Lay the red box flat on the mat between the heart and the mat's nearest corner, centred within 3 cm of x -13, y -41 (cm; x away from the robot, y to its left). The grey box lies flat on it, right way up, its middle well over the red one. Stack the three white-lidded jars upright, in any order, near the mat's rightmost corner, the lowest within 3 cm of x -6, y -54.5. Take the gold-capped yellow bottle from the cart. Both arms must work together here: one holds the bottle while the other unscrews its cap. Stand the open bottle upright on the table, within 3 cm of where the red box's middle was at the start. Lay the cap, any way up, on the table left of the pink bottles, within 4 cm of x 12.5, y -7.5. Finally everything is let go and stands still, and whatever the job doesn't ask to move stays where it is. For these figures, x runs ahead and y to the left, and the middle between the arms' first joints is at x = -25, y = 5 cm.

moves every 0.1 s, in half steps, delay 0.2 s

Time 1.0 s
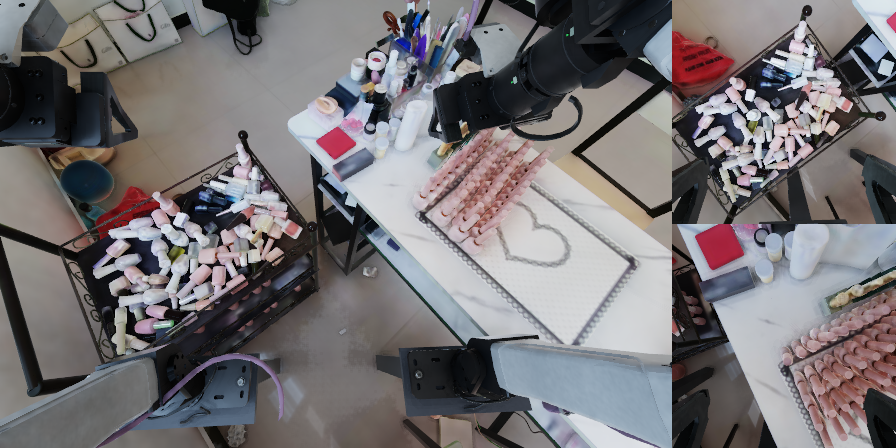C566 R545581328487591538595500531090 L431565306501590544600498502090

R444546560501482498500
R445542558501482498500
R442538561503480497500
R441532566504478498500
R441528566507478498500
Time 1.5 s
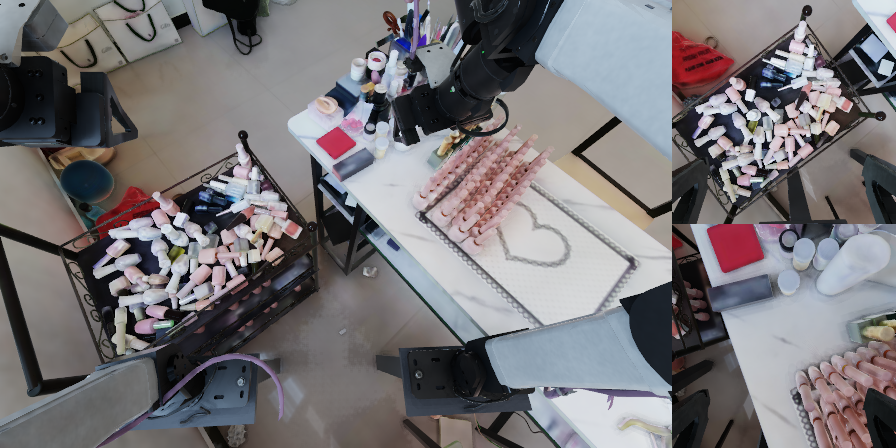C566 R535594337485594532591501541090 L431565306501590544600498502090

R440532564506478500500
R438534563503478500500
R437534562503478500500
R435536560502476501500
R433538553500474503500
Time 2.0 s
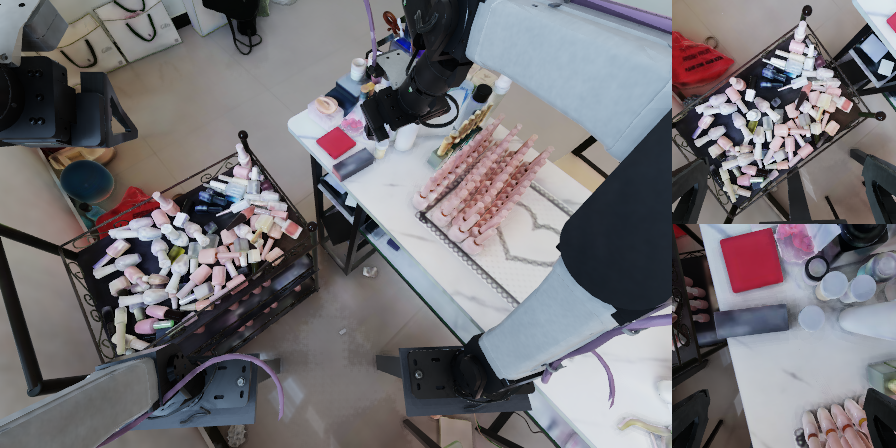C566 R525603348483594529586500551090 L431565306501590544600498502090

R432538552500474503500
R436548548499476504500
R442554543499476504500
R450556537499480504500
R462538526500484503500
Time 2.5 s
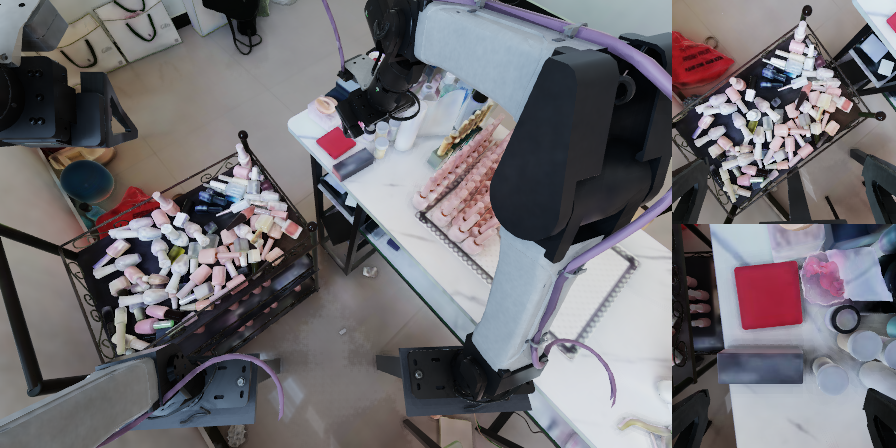C566 R514613357480595524579501561090 L431565306501590544600498502090

R470532519503488503500
R473526516505490504500
R476528516505492504500
R478536513500494503500
R481538507497494503500
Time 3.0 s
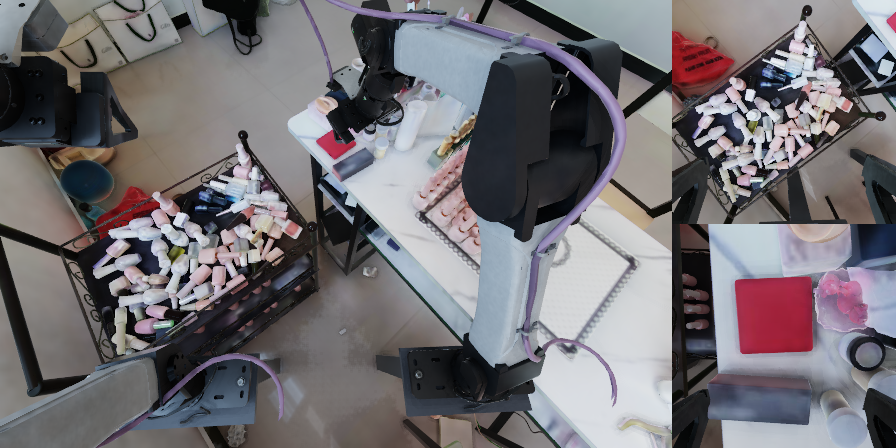C566 R511620361479595524576501565090 L431565306501590544600498502090

R483532501497494503500
R483524501499494502500
R483522501500494503500
R486530498499494502500
R487536497496494502500
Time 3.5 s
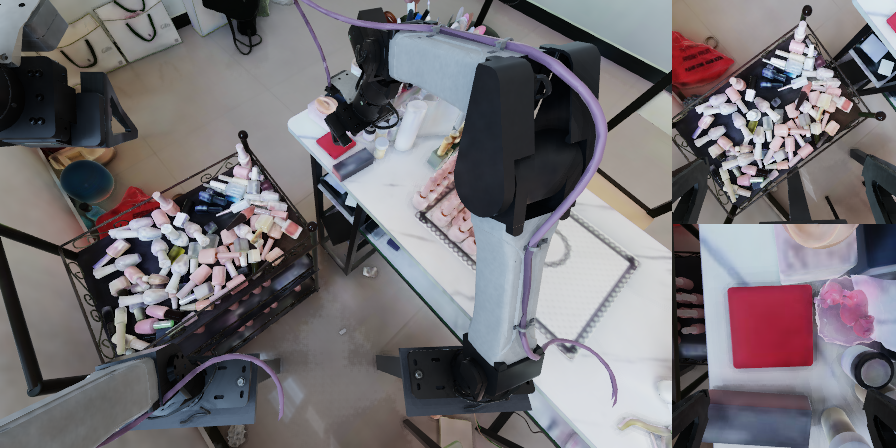C566 R510623363478594525576501565090 L431565306501590544600498502090

R488536495496494502500
R490532494496494502500
R488524492496494502500
R490518494496494502500
R488516495496494502500
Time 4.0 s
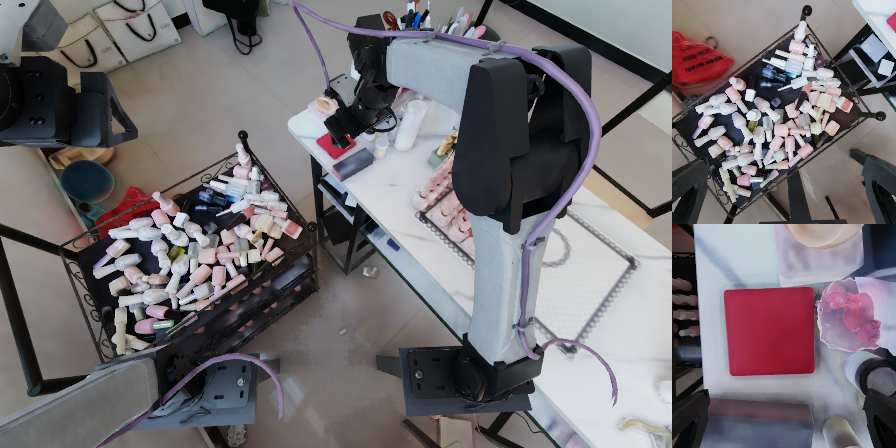C566 R510626363478594525576501565090 L431565306501590544600498502090

R488518495496496502500
R488518495496496502500
R488516495496496502500
R488516495496496502500
R488516495496496502500
R488516495496496502500
R488514495
R488512495
R491504498
R493498499
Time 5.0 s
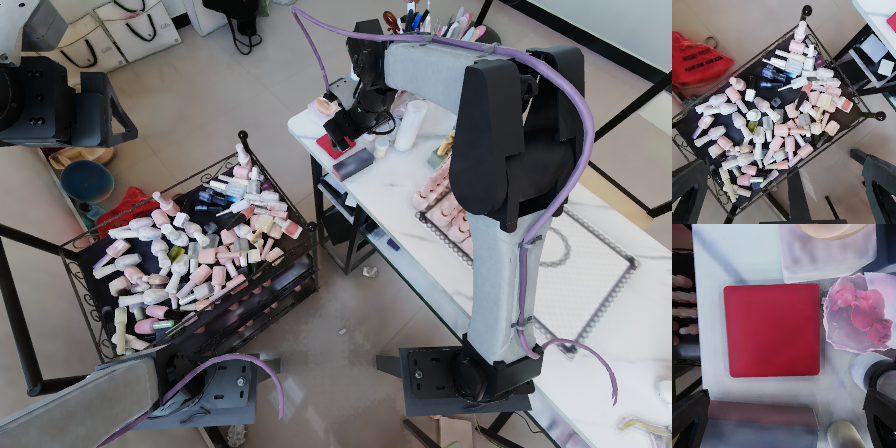C566 R509628362478595523576502565090 L431565306501590544600498502090

R494498500
R494498500
R494496500
R494498500
R496498502
R494498500
R496498502
R496498502
R494498500
R494498500
R494498500
R492502501
R490508502
R487510502
R487514502502498501495
R487516502502498501495
R489514504
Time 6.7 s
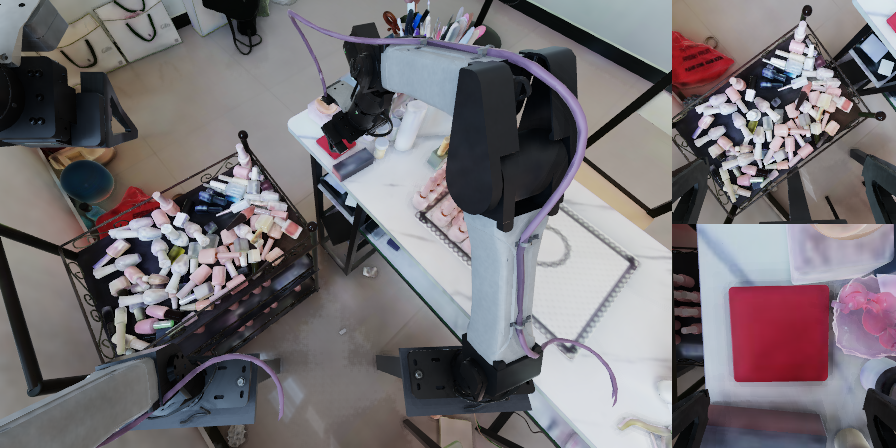C566 R508630362477595522575502566088 L431565306501590544600498502090

R492520501
R496524499
R497524497
R498526496
R498528496
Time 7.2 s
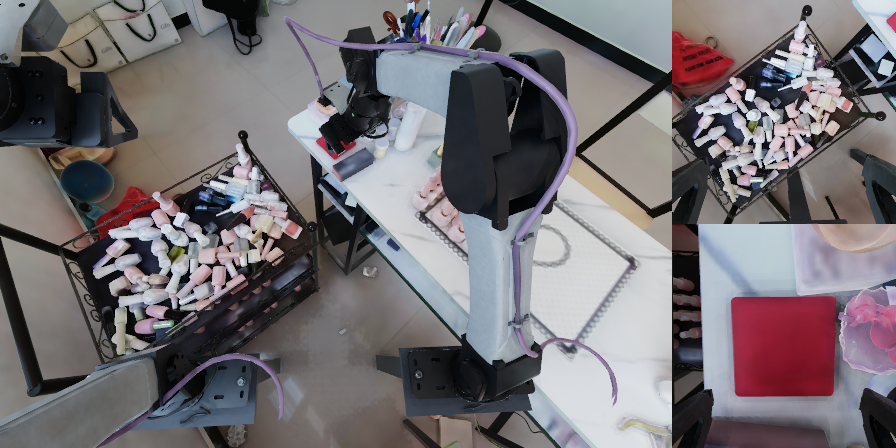C566 R506631363477594524574501567086 L431565306501590544600498502090

R500526494
R500528494
R498528493
R498526496
R500526494
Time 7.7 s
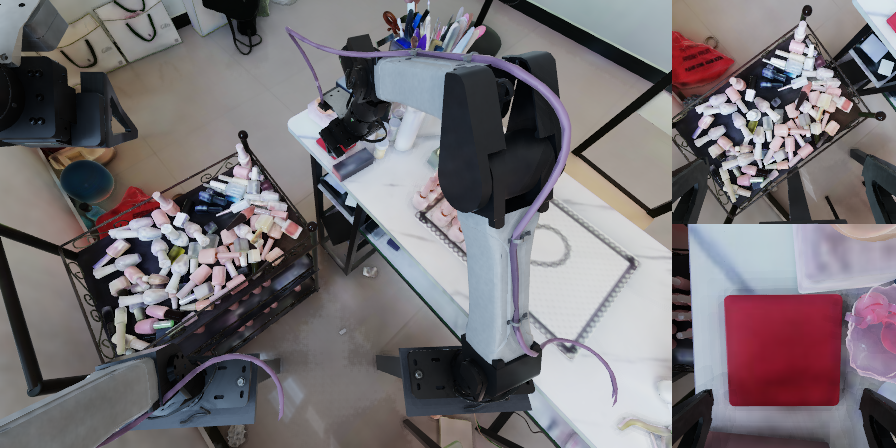C566 R506634363477594524574502567085 L431565306501590544600498502090

R500526494
R500526494
R500526494
R500526494
R500526494
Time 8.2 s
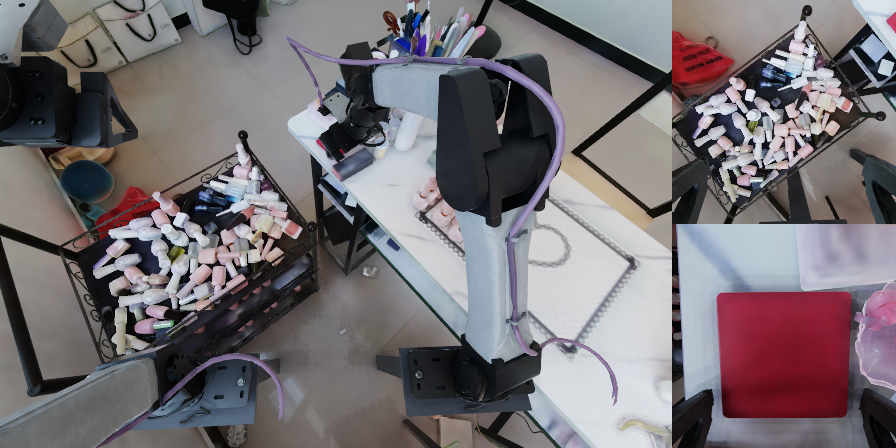C566 R506638363477594524574501567085 L431565306501590544600498502090

R500528494
R501532493
R502532488
R503532487494500498500
R500500500500500500500
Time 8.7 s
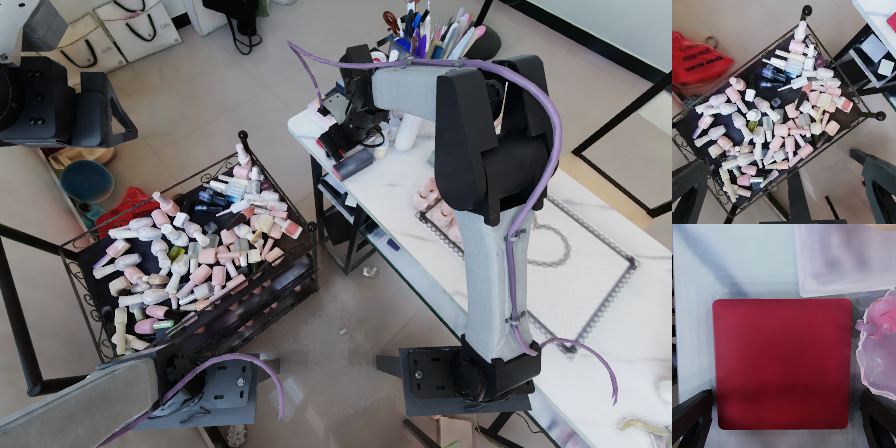C566 R506638364476594526574501567085 L431565306501590544600498502090

hold
R500498500
hold
R501500498500500500460
R500500500500500500460
R501500498500500500460
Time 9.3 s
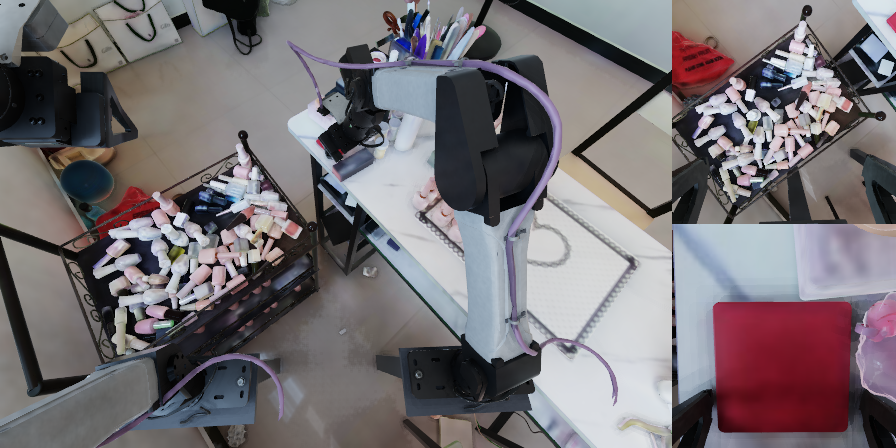C566 R506638364475593526574501567073 L431565306501590544600498502090

R501500498500500500460
R501500498500500500460
R500472500
R500442500
R505402494
R511366491
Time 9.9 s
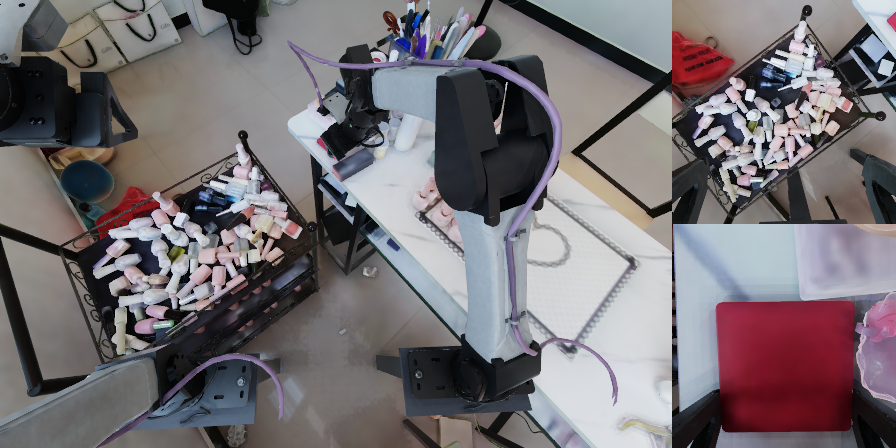C566 R506638364476594524574502567073 L431565306501590544600498502090

R529364475504510501490
R547372464507520501490
R556400456507526501490
R571432448503532497490
R581452448501536496490
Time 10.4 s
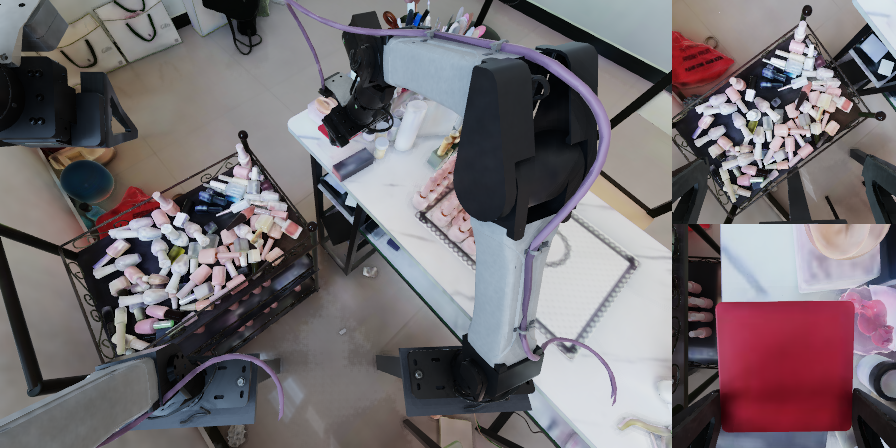C566 R508620359476593526576502565073 L431565306501590544600498502090

R581454451504536495490
R579446454508538497490
R576438460513538498490
R575438461513538498490
R576442460513538498490
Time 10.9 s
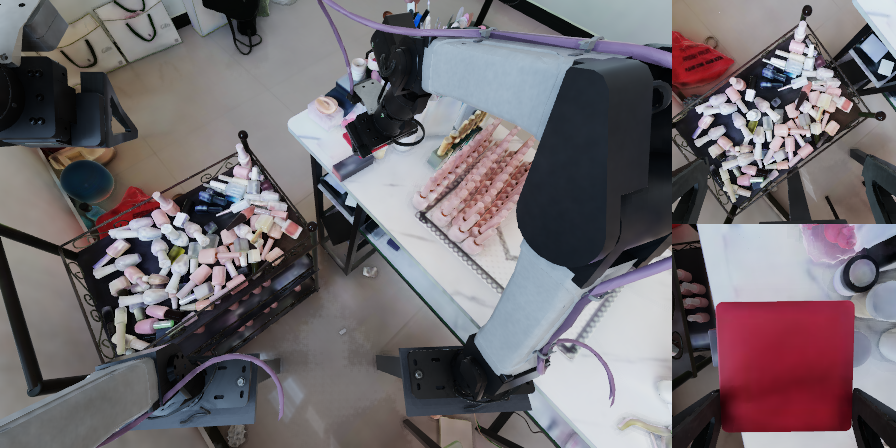C566 R522615346483595526587502549073 L431565306501590544600498502090

R577448456510538498490
R574452453508536497490
R577456450507536498490
R578460446507536498490
R578466440504536498490
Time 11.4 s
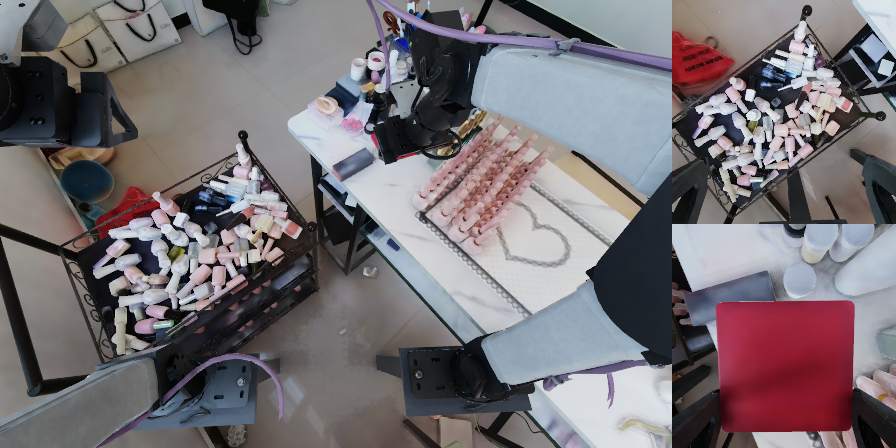C566 R534608337489594532595500532073 L431565306501590544600498502090

R579470438504536495490
R577472437504536495490
R577476437503536497490
R580480434503536497490
R580484434503536497490
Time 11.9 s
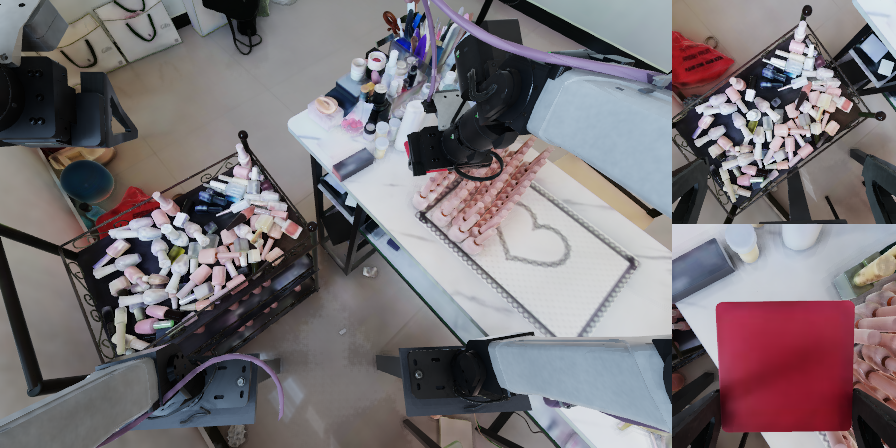C566 R548604326495594535599500513073 L431565306501590544600498502090

R576488433501534496490
R576490433501534496490
R576490433501534496490
R574492432501534496490
R573494430500534494490
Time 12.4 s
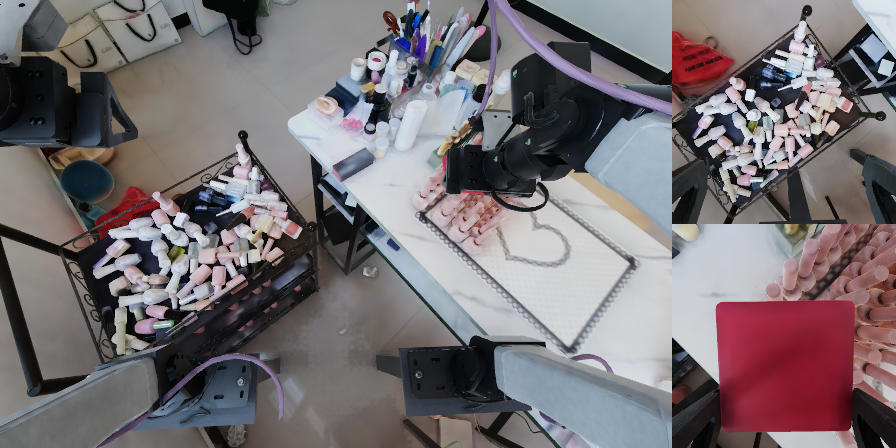C566 R561603314502594535600501492073 L431565306501590544600498502090

R574496429500532494490
R573498430500532494490
R571504429498532496490
R567508428500528497490
R560510433500526497490
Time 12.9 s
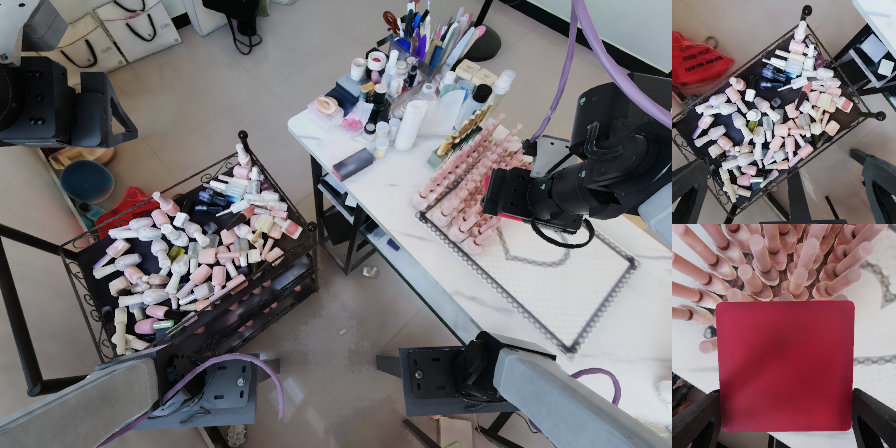C566 R576603302510593534595500470073 L431565306501590544600498502090

R557514433500524497490
R553518438500522500490
R552522442500520500490
R552526445503520500490
R553528450504520498490
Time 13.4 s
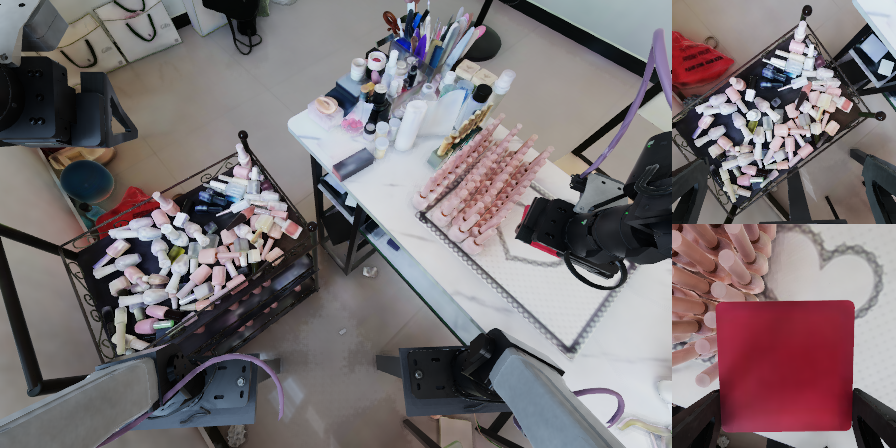C566 R589607288517594529586500449073 L431565306501590544600498502090

R553526456507518495490
R555530460507518495490
R557532462508520494490
R555534463508520494490
R551544468506516492490
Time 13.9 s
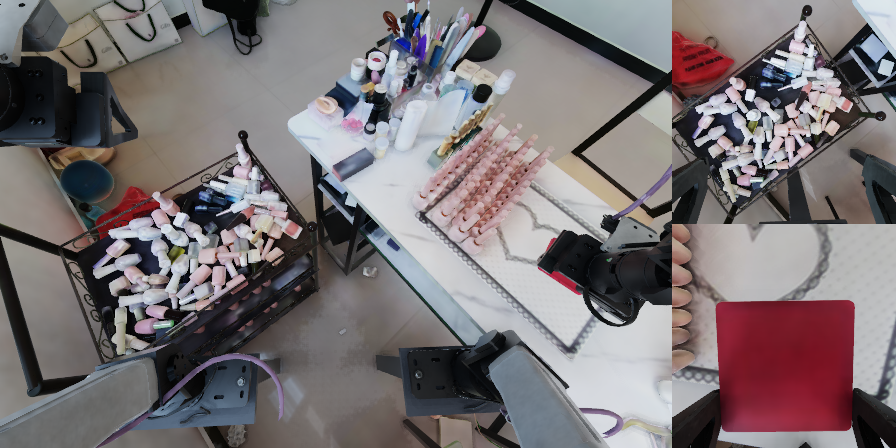C566 R599615277520595526576502434073 L431565306501590544600498502090

R550552472505514491490
R545550481505510491490
R536548491505506491490
R529540503506500490490
R522536505506498490490
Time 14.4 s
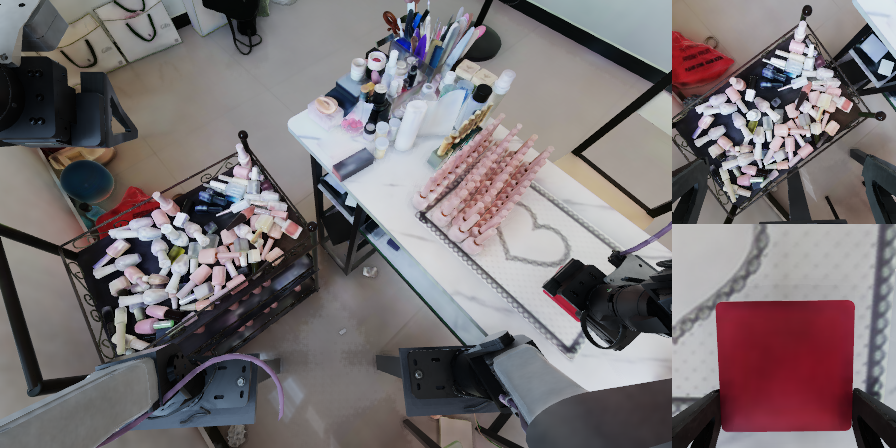C566 R606627270521595523567503426073 L431565306501590544600498502090

R519522506506498490490
R519516506505498488490
R516514506505500488490
R512516505504500493490
R509510502502500494490
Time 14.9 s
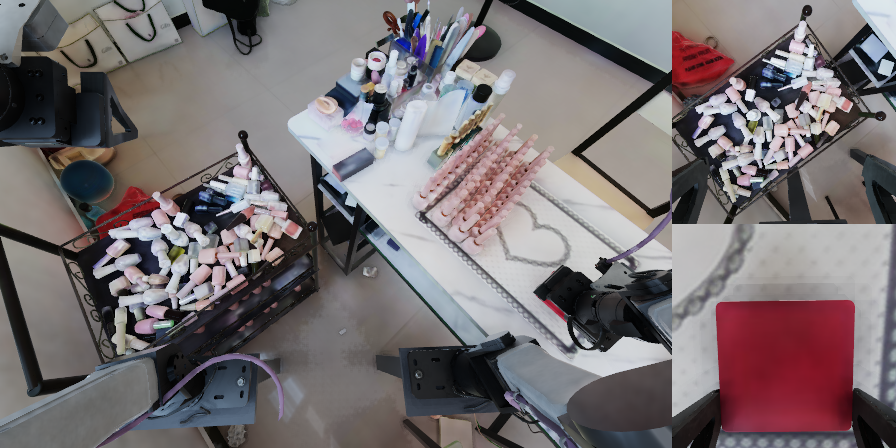C566 R607633270523594524567503426073 L431565306501590544600498502090

R512506502502500494490
R510508501502500494490
R507514498
R505516497500500494490
R505508497
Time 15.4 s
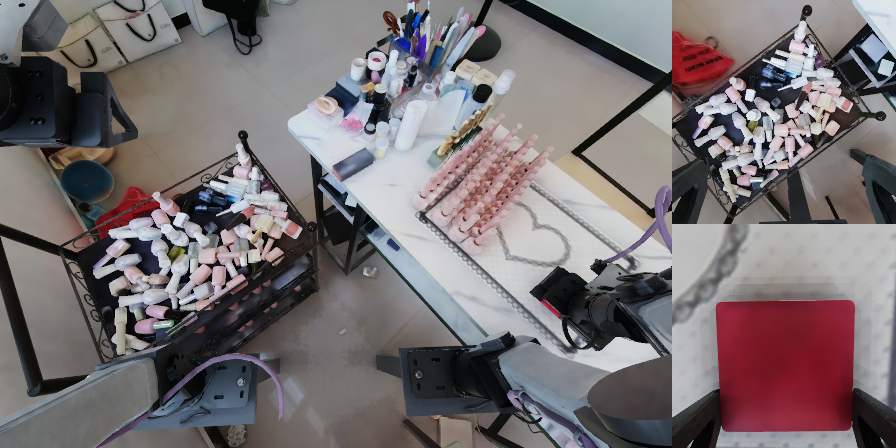C566 R608637270524594525567502426073 L431565306501590544600498502090

R508502499501500493490
R505500497
R505498497
R504498495
R504498495
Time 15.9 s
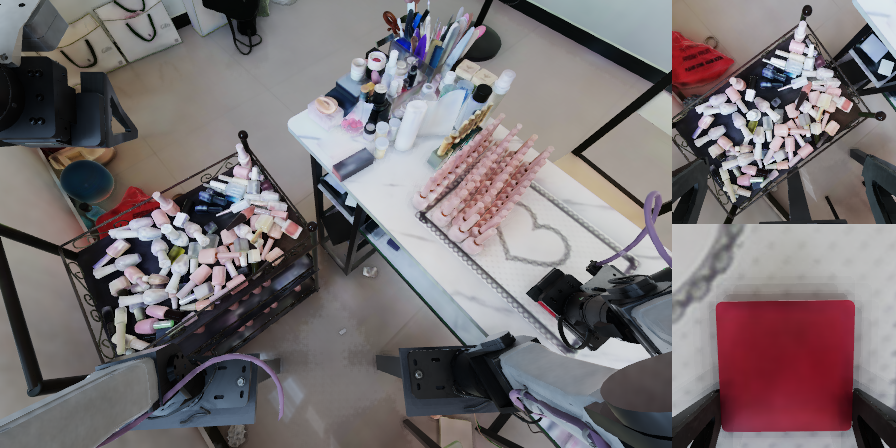C566 R608638271525594525568502426073 L431565306501590544600498502090

R504498495
R504498495
R503498497
R503498497
R503498497
R503498497
R503498497
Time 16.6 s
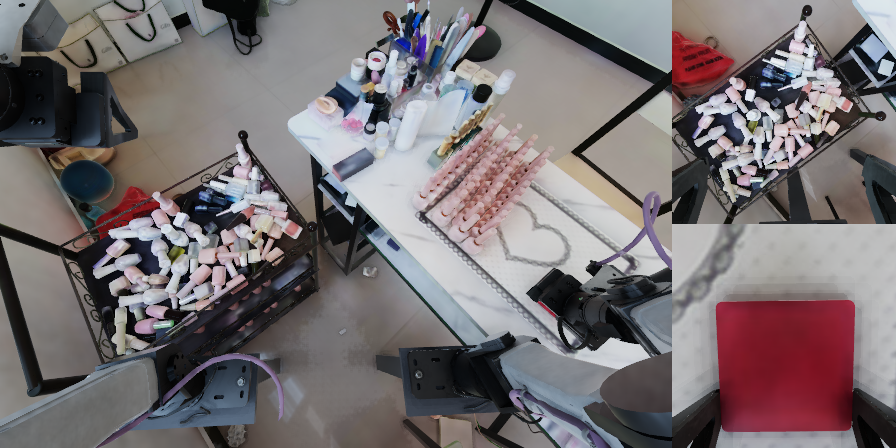C566 R608638271525593525568501427073 L431565306501590544600498502089

R503498497
R503498497
R503498497
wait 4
R500500500500500500517
R500500500500500500517
R500500500500500500516
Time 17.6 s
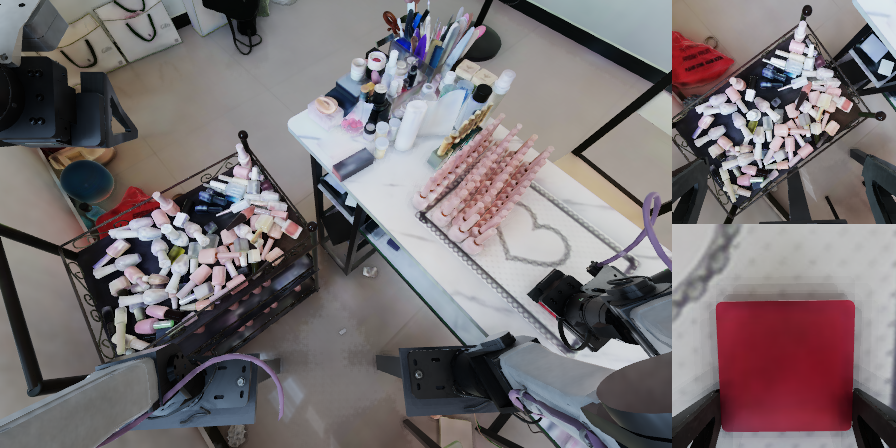C566 R608638270526593525568501426074 L431565306501590544600498502089

hold
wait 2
R497472500
R496444502
R484408510499502502500
R472388518
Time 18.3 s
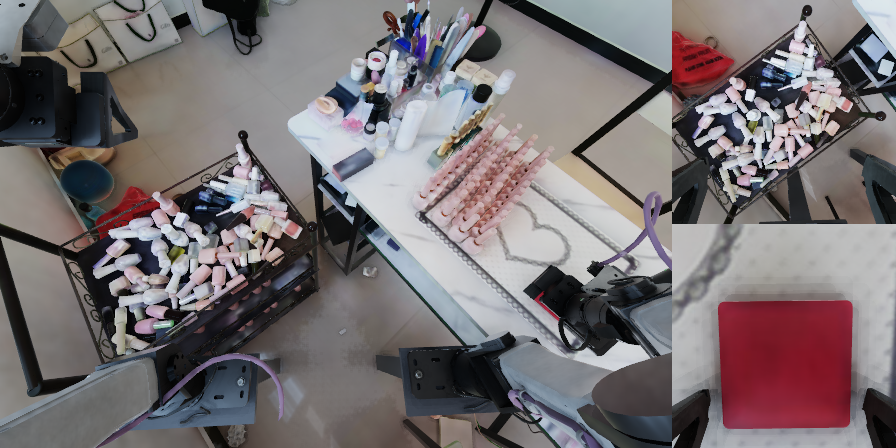C566 R608635270527593525568500426089 L431565306501590544600498502089

R440394527494506508500
R413412528491510513500
R396430529489514517495
R397436525489520517495
R411446521490524512494
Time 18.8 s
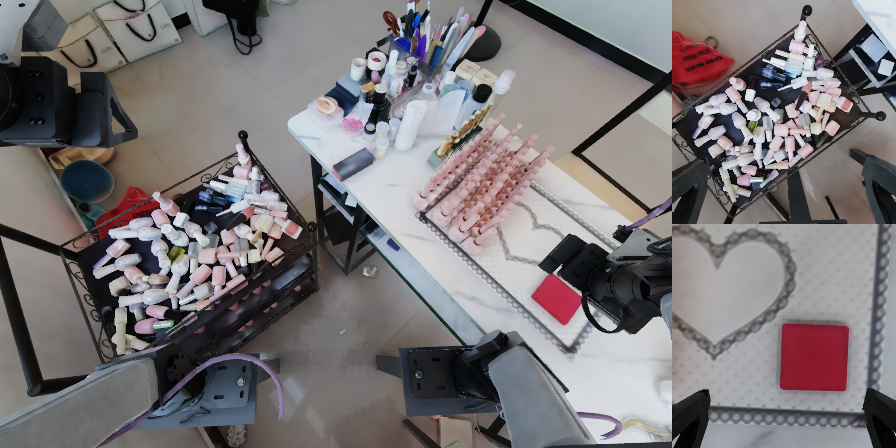C566 R599613280529591529572499431088 L431565306501590544600498502089

R423454519492526509500
R436464516493528505500
R438472520493526505500
R440474527496524502500
R440476530497524500500
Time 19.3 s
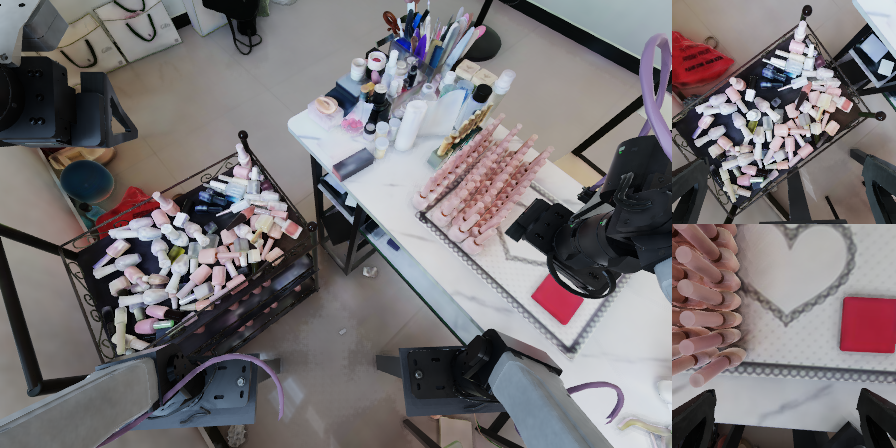C566 R582605288525594525571500430082 L431565306501590544600498502089

R440480533498524499494
R440484536498524499494
R442486537500522500500
R441488542501520498500
R440488543501520498500
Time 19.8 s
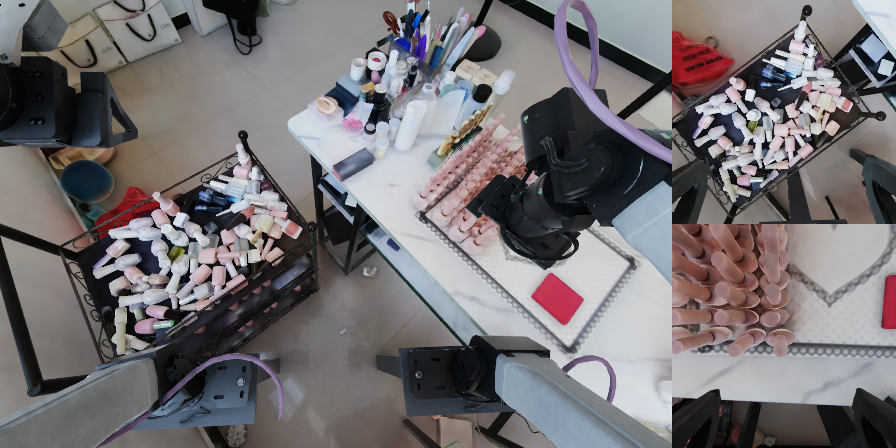C566 R567603296524595521569499428077 L431565306501590544600498502089

R441490544501518498500
R441492547501518498495
R441494550501516496495
R441496550501514496500
R445498553501514496500
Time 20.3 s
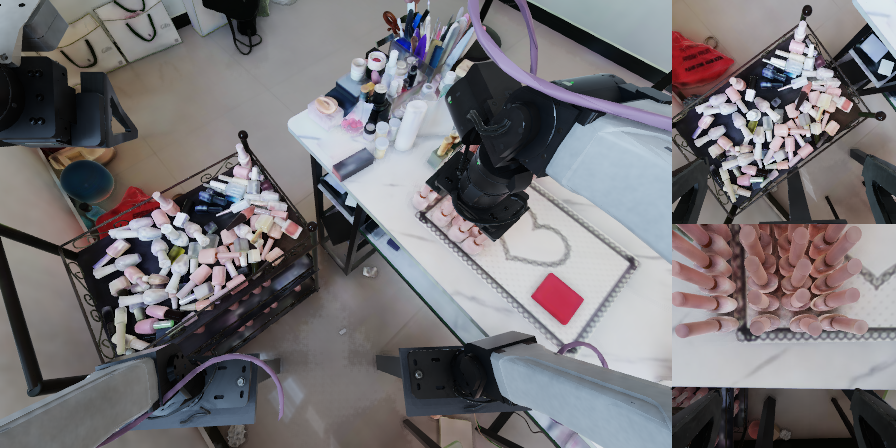C566 R552603306523595520566500425072 L431565306501590544600498502089

R445500555503514497500
R446500557504512498500
R447504560504510498495
R447506562504510498495
R448508564503510497500
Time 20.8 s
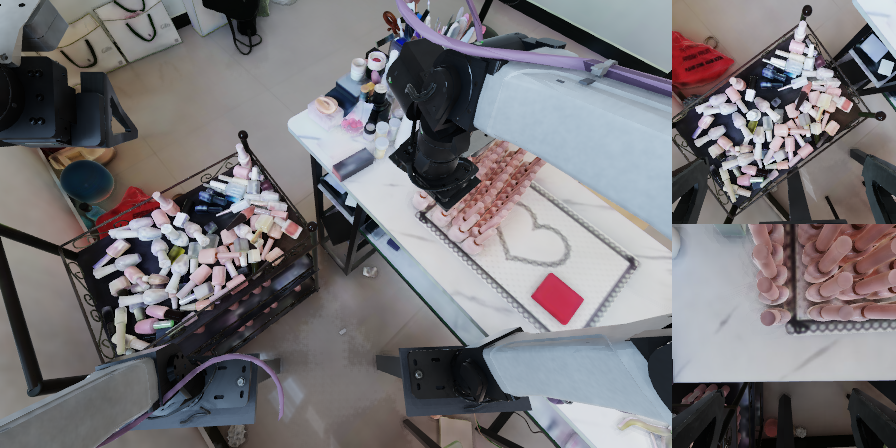C566 R540604318522595520564502423070 L431565306501590544600498502089

R448510566501510498500
R448512566501508498500
R451512563501508498500
R448514561501506498495
R448516558501506498495
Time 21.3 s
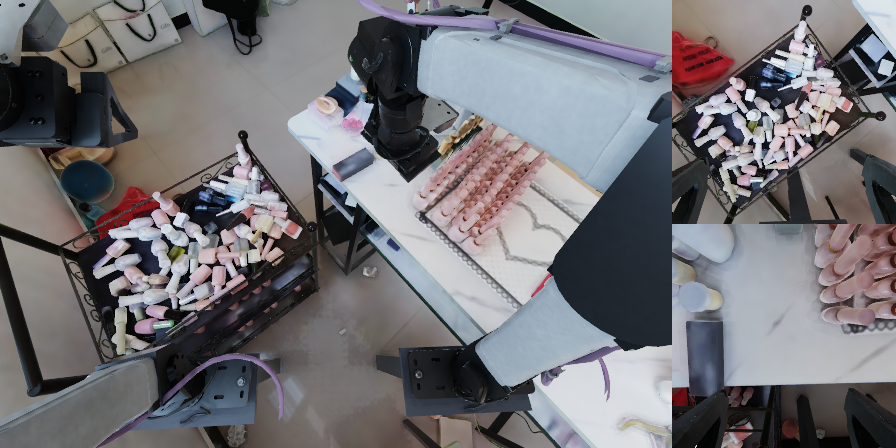C566 R529607333521595523562505421068 L431565306501590544600498502089

R449518554498506499500
R451532551497506497500
R455544546494506498500
R460550537493506496500
R474538518491506495500
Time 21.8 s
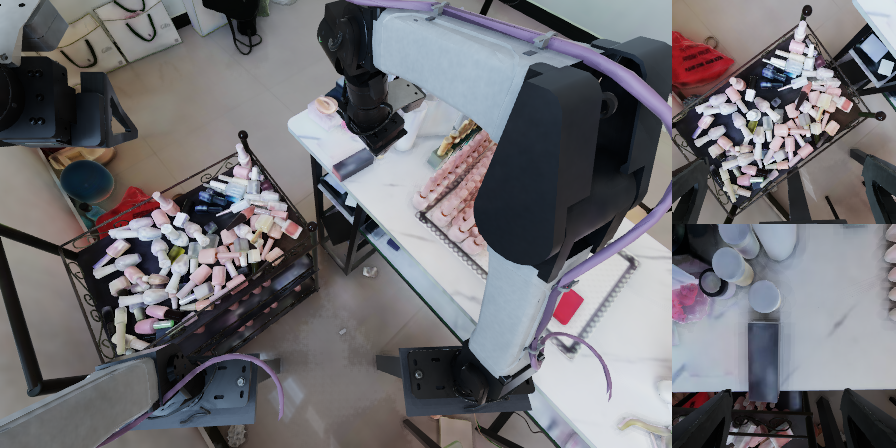C566 R518610347519595526560509421063 L431565306501590544600498502089

R485538505490506494500
R490538499490504494500
R491544498488504495500
R493546496487502494500
R493540496490502494500
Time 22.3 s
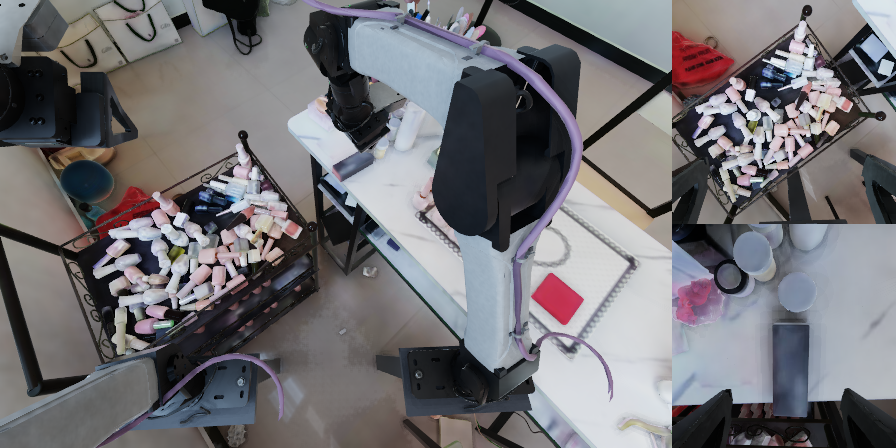C566 R514617351520595523559507420063 L431565306501590544600498502089

R491532495490502497500
R492528491490502497500
R491528489490502499500
R490530487490502499500
R490532487488502498500
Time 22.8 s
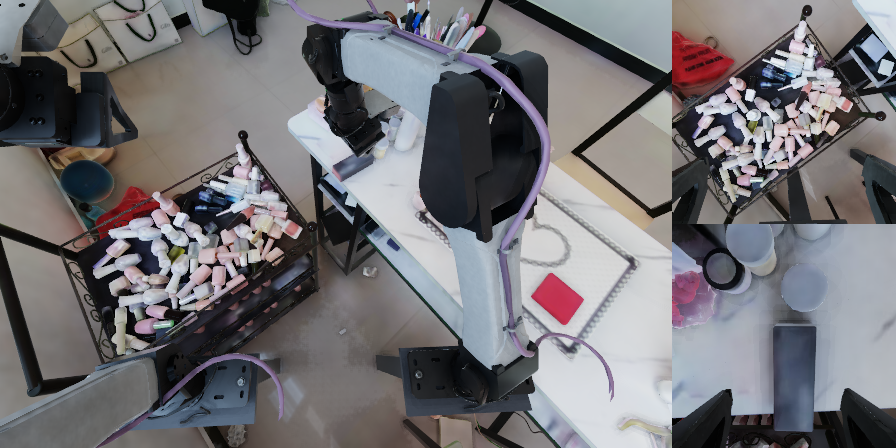C566 R514621352521596521559504420063 L431565306501590544600498502089

R492530488488502498500
R493528489491502498500
R495520488491502498500
R496514489494502498500
R496514489494502498500
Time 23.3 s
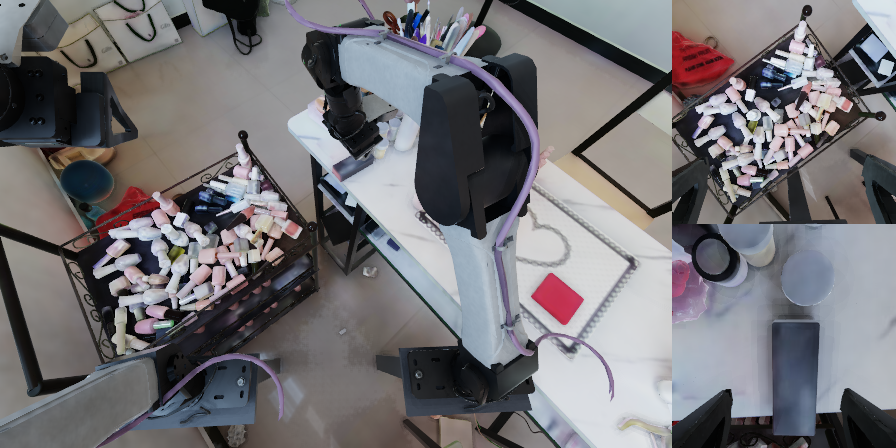C566 R513624352520596518559503420063 L431565306501590544600498502089

R496514489494502498500
R496514489494502498500
R496514489494502498500
R496514489494502498500
R496514489494502498500
R498512490494502498500
R501508493
R501500498
R502494501
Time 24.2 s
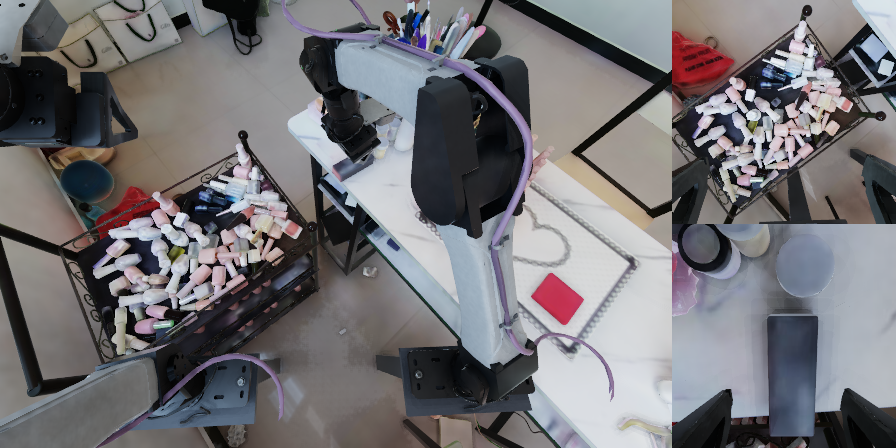C566 R512626350521597516559500419063 L431565306501590544600498502089

R502494501
R502496501
hold
hold
hold
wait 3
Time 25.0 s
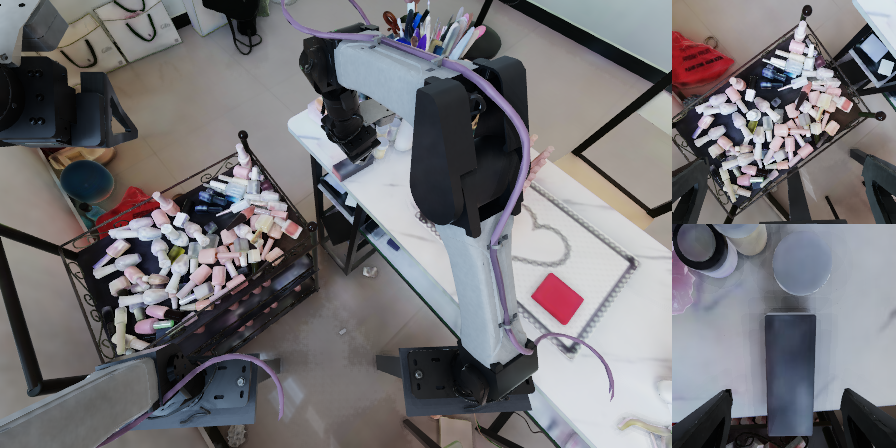C566 R512626351521597516559501419063 L431565306501590544600498502089

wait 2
R503512500
R504524501
R506534500501500498495
R507544498498502499495
R508536499
